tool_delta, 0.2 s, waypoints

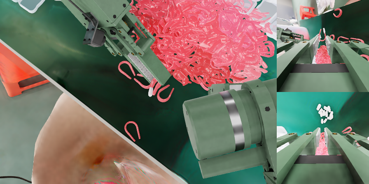R 148 713 243, -1 94 34, -100 0 -3, 12. L 28 684 272, 60 64 -48, -54 77 34, 20. Camera 762, 0 94 33, 100 0 0

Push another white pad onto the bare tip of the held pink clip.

R503500517500499499501 L500500500500500500494
